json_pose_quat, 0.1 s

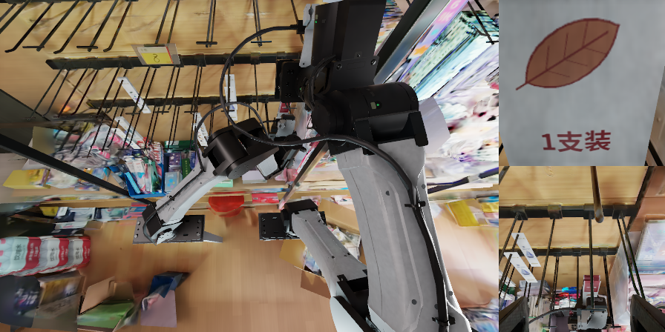R 273 -165 838, 85 2 -53, 2 -100 -1, 68. L 389 -181 518, 100 1 -9, 0 -100 -3, 31. Camera -56 -54 1129, 39 -1 -92, -3 -100 0
{"right": {"position": [0.273, -0.165, 0.838], "rotation": [0.008, -0.873, -0.009, -0.487], "gripper": 0.068}, "left": {"position": [0.389, -0.181, 0.518], "rotation": [0.011, -0.738, 0.008, -0.674], "gripper": 0.031}}

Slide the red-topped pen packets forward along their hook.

{"right": {"rotation": [0.007, -0.873, -0.008, -0.487]}, "left": {"gripper": 0.026}}
